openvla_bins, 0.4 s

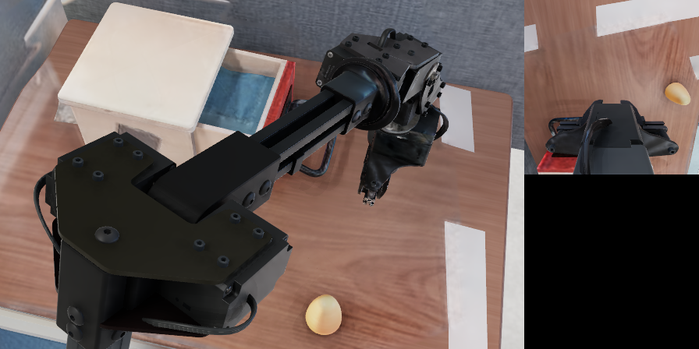R 106 -1 614, 0 52 85, -30 82 -50, 21. Camera 612, 0 -53 -85

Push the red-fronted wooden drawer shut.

134 114 160 129 128 128 102
